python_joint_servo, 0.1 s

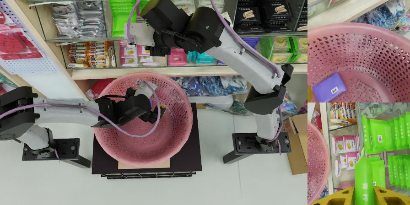R joints 63 117 142 -75 14 -36, 258 12 348, 50 45 -74, 85 -7 53, 16. L joints -77 95 49 -1 -24 -32, 155 15 98, 53 -52 -67, -62 -78 11, 93. Camera -173 -3 979, 34 1 -94, -3 -100 -2
right.servo_j([1.091, 2.036, 2.480, -1.314, 0.237, -0.631])
right.gripper.move(0.016)
left.servo_j([-1.347, 1.650, 0.860, -0.024, -0.418, -0.556])
left.gripper.move(0.093)

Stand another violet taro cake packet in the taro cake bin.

right.servo_j([1.043, 2.110, 2.575, -1.359, 0.244, -0.748])
right.gripper.move(0.013)
left.servo_j([-1.273, 1.800, 0.988, -0.376, -0.304, -0.920])
left.gripper.move(0.094)
